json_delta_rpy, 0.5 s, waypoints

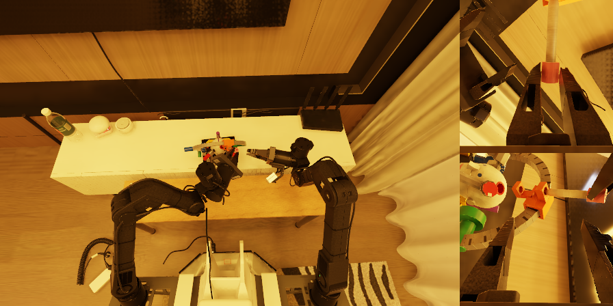R 420 -98 219, 22 98 1, -29 6 96, 59. L 398 -34 271, 90 -37 -22, 42 67 62, 14. Camera 34 -14 982, 45 0 -89, -1 -100 0

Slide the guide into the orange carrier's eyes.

{"right": {"position": {"x": -0.1, "y": 0.0, "z": -0.2}, "rotation": {"roll": 0.0, "pitch": -0.1, "yaw": -0.1}, "grip": 0.59}, "left": {"position": {"x": -1.6, "y": 1.9, "z": -2.0}, "rotation": {"roll": -0.4, "pitch": -0.5, "yaw": 0.0}, "grip": 0.00}}
